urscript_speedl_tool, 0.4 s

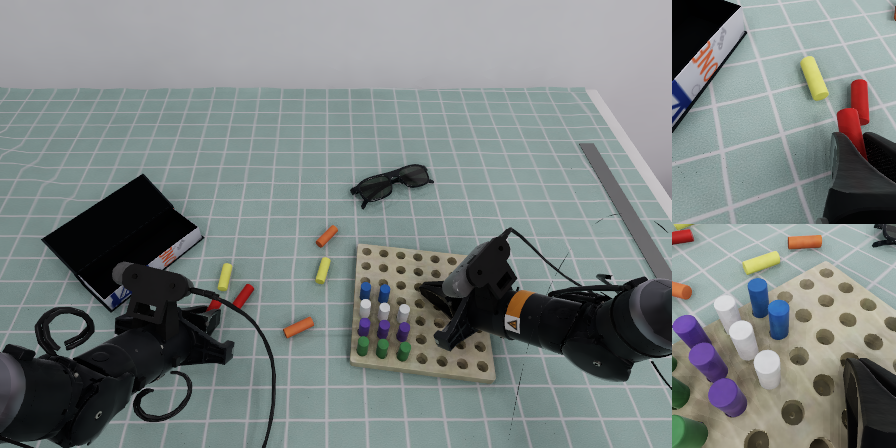R 141 529 309, -61 55 57, 69 1 73, 0. L -159 523 264, 27 66 70, 95 -9 -29, 12. Camera 554, 1 78 63, 100 -2 0

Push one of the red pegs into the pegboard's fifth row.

speedl(in_tool([0.000, 0.000, 0.000, 0.00, 0.00, 0.00]), a=5) # right
rq_move(255) # right
speedl(in_tool([0.048, 0.087, 0.022, -0.05, -0.24, -0.69]), a=5) # left
rq_move(255) # left
